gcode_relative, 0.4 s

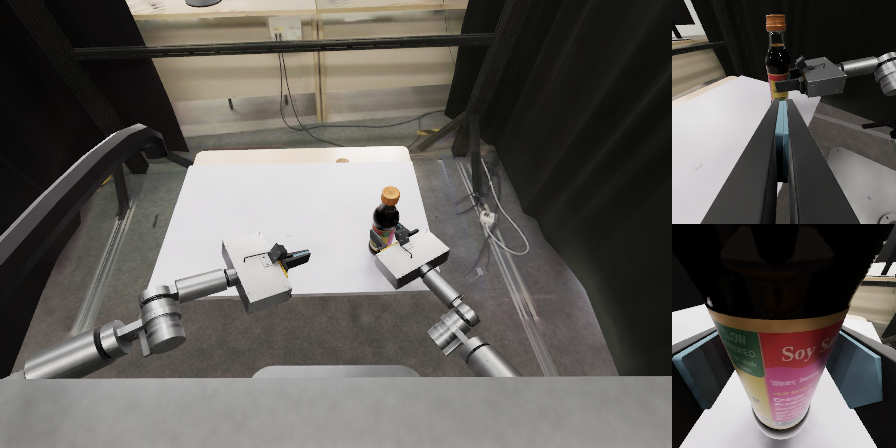R 544 -128 116, 85 49 -18, 50 -87 -1, 61. L 421 70 196, 47 -82 -34, -87 -50 1, 0. Base. Camera 76 -2 797, 58 0 -81, 0 -100 0

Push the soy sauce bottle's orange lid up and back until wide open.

T1 G91 G1 X-0.1 Y0.5 Z1.4 A-0.1 B-0.2 C0.1 S40.8
